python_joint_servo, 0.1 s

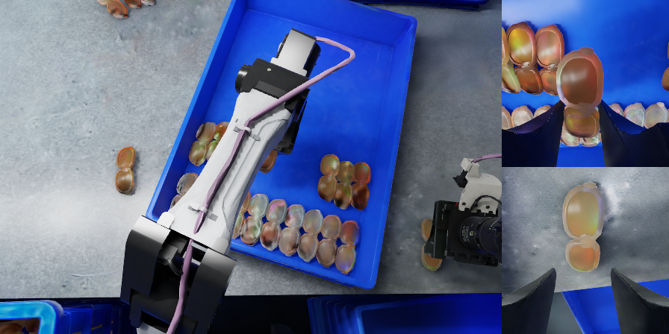R joints -45 100 67 -46 -6 -36, 226 -381 55, 22 -6 -97, -15 -99 3, 55. L joints -25 126 115 -63 0 -7, 418 -47 103, 26 -11 -96, -31 -95 3, 34. Camera 163 17 706, 33 -4 -94, -1 -100 4
right.servo_j([-0.789, 1.739, 1.177, -0.810, -0.108, -0.635])
right.gripper.move(0.055)
left.servo_j([-0.435, 2.202, 2.012, -1.095, -0.008, -0.122])
left.gripper.move(0.034)

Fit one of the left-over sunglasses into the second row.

right.servo_j([-0.783, 1.752, 1.197, -0.811, -0.165, -0.633])
right.gripper.move(0.056)
left.servo_j([-0.439, 2.226, 1.966, -1.051, -0.028, -0.131])
left.gripper.move(0.023)
